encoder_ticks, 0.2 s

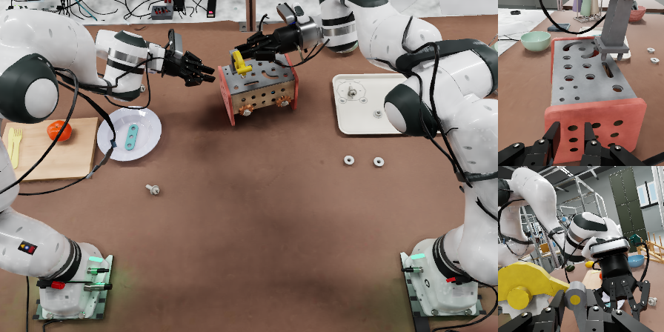R joints 39 45 -20 -83 105 89 -111, 558 35 287, -30 95 -3, 93 28 -25, 28. L joints -21 27 0 -111 -87 131 128, 590 141 156, 10 -85 -52, -99 -12 1, 30. Camera -188 -2 1049, 44 2 -90, -1 -100 -2
2495,2565,1819,1109,3238,3059,789,28,1808,2360,2047,781,1062,3539,3510,30

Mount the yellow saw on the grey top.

2463,2674,1836,1260,3268,3071,865,0,1807,2356,2047,776,1062,3541,3511,30
